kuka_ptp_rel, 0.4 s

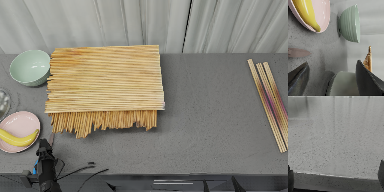R joints 5 0 1 6 17 -4, 172 -262 55, 96 11 -27, 11 -99 -1, 100. L joints 17 57 -20 -24 -18 -58, 289 392 108, 88 37 -31, 36 -10 93, 60. Camera 1 -8 1011, 49 2 -87, 0 -100 -3

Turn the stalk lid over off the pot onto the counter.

L: PTP_REL {A1 -10.61, A2 10.60, A3 -0.84, A4 -3.12, A5 -15.99, A6 -7.46}
L: GRIP(60.5)
